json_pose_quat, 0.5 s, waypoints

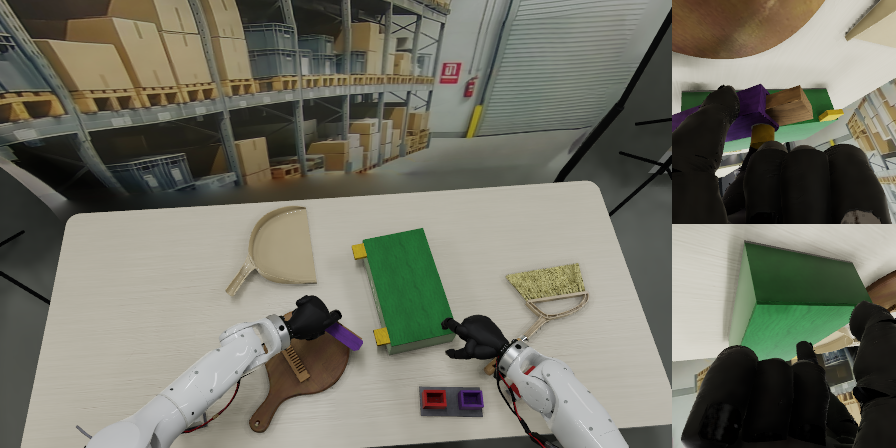R 420 -228 127, 1 81 -58, -100 -3 -7, 46, tips 3 -108 208, 10 -166 201, -3 -123 128, 10 -123 116, 29 -121 107. L 487 61 116, -5 -44 -89, 76 -60 25, 32, tips -4 125 221, -6 163 205, -14 122 126, 0 125 114, 14 123 106. Camera 61 51 1369, 49 -2 -87, -7 -100 -1
{"right": {"position": [0.420, -0.228, 0.127], "rotation": [0.340, -0.650, 0.607, 0.306], "gripper": 0.046, "thumb": [0.003, -0.108, 0.208], "index": [0.010, -0.166, 0.201], "middle": [-0.003, -0.123, 0.128], "ring": [0.010, -0.123, 0.116], "little": [0.029, -0.121, 0.107]}, "left": {"position": [0.487, 0.061, 0.116], "rotation": [0.196, 0.885, 0.405, -0.120], "gripper": 0.032, "thumb": [-0.004, 0.125, 0.221], "index": [-0.006, 0.163, 0.205], "middle": [-0.014, 0.122, 0.126], "ring": [0.000, 0.125, 0.114], "little": [0.014, 0.123, 0.106]}}

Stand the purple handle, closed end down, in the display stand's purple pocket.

{"right": {"position": [0.379, -0.366, 0.088], "rotation": [0.222, -0.773, 0.544, 0.238], "gripper": 0.048, "thumb": [0.004, -0.108, 0.208], "index": [0.010, -0.165, 0.201]}, "left": {"position": [0.425, -0.071, 0.157], "rotation": [0.091, 0.968, 0.222, 0.066], "gripper": 0.000, "thumb": [-0.004, 0.124, 0.221]}}
